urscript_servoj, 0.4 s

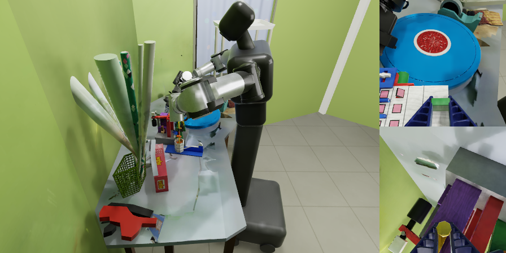R joints -46 -52 54 -85 -111 30 -10, 451 -47 126, 34 72 -61, -86 -2 -50, 15. L joints -77 77 -95 -117 -18 -25 2, 280 25 225, -6 -87 -49, -99 -2 16, 19. Camera 58 1124 886, 17 -81 -57, -98 -20 0
servoj([-0.7994, -0.8990, 0.9434, -1.4751, -1.9315, 0.5297, -0.1667]) # right
rq_move(219) # right
servoj([-1.3453, 1.3436, -1.6640, -2.0371, -0.3062, -0.4430, 0.0315]) # left
rq_move(207) # left

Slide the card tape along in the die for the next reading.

rq_move(255) # right
servoj([-1.3469, 1.3457, -1.6681, -2.0447, -0.3070, -0.4383, 0.0298]) # left
rq_move(167) # left
